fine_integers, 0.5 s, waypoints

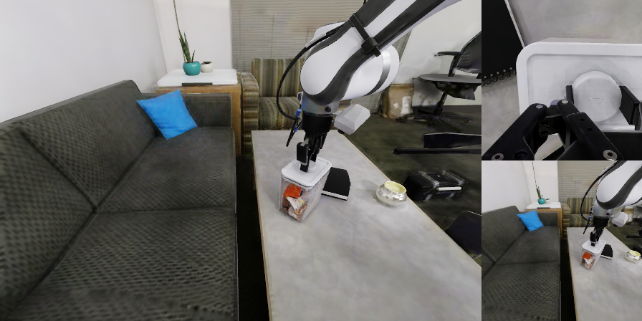R 712 188 180, -1 -1 -100, -60 80 0, 50. Camera 275 474 506, 83 -15 -54, -19 -98 -1
71209,18756,17964,9831,-29699,127,4992

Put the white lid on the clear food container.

71426,18717,17301,9845,-29783,96,1783
